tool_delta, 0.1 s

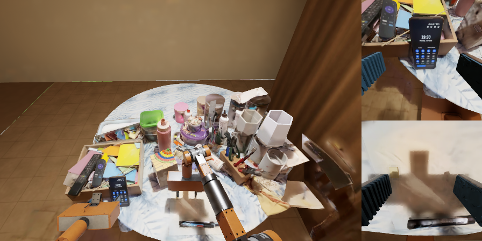R 20 801 359, 1 100 0, 100 -1 -4, 75. L -299 682 282, -3 70 71, 100 0 5, 88. Base. Camera 852, -1 68 73, 100 1 0

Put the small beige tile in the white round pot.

R500490500500500500496 L500500500
